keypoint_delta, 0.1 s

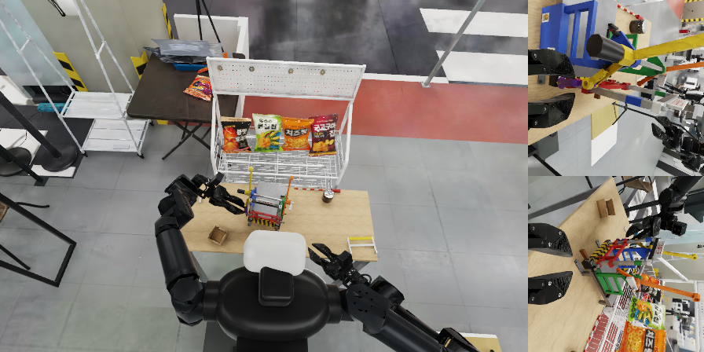R 233 1217 388, -58 42 70, 77 0 63, 22. L -64 1271 584, 84 45 -29, -23 -20 -95, 25. Camera 1408, 2 85 52, 100 -3 0

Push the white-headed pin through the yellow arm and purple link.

R500500500504500503497500497 L483490508500500499502500508
